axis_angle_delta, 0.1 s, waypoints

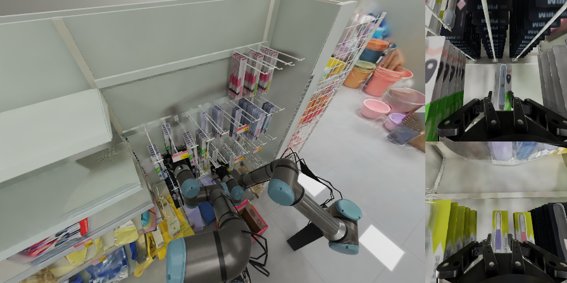R 679 58 675, 98 -6 -17, 6 100 0, 45. L 709 325 947, 98 -5 -17, 5 100 0, 44. Camera 70 433 1690, 58 -34 -74, -50 -86 0

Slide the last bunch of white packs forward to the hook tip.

right position: -2.3 0.0 0.3; rotation: 0.81 -0.54 0.24 0.4; gripper: 2.0
left position: -3.0 0.2 0.0; rotation: -0.10 0.31 -0.95 0.6; gripper: 2.0
